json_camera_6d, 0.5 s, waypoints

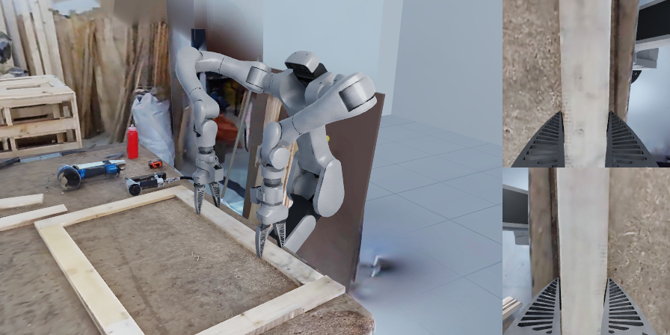R -172 163 1845, 0 94 35, -81 20 -55, 79. L 64 274 1542, 0 94 34, 81 -20 55, 79. Base. Camera 813, 0 -94 -34
{"right": {"position": [-0.172, 0.163, 1.845], "rotation": [0.590, 0.281, -0.757, -0.808, 0.205, -0.553], "gripper": 0.079}, "left": {"position": [0.064, 0.274, 1.542], "rotation": [-0.587, -0.281, 0.759, 0.809, -0.199, 0.553], "gripper": 0.079}, "base": [0.000, 0.000, 0.000]}

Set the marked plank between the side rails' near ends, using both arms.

{"right": {"position": [-0.174, 0.164, 1.844], "rotation": [0.591, 0.280, -0.757, -0.807, 0.197, -0.557], "gripper": 0.105}, "left": {"position": [0.067, 0.275, 1.544], "rotation": [-0.589, -0.275, 0.760, 0.808, -0.207, 0.551], "gripper": 0.105}, "base": [0.000, 0.000, 0.000]}
